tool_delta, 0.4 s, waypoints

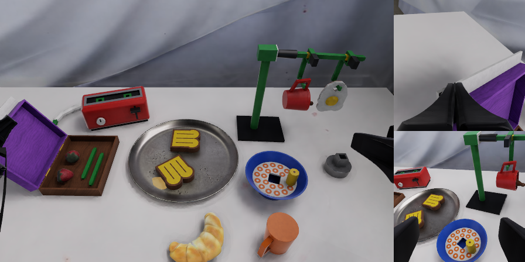R 246 254 253, -48 33 82, 88 24 42, 75. L -420 347 338, -63 40 67, 61 -28 74, 0. Camera 497, -1 68 73, 100 1 0

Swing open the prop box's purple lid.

R500500500500500500501 L498498501501499500500
